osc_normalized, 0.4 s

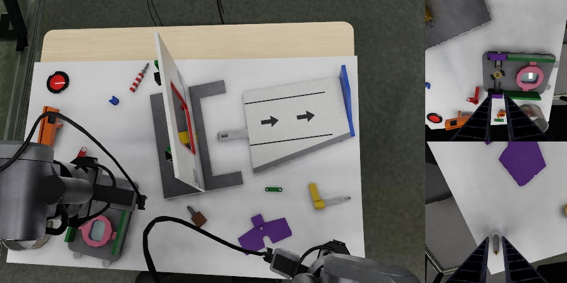R 77 -324 18, 7 3 -100, 96 -28 6, 23. L 205 126 125, 4 4 -100, -99 14 -4, 22. Camera 155 -203 856, 21 13 -97, 3 -99 -13

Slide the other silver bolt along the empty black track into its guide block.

[0.000, 0.001, -0.007, 0.000, 0.000, 0.000, 0.64, 0.000, 0.000, 0.000, 0.000, 0.000, 0.000, 0.58]
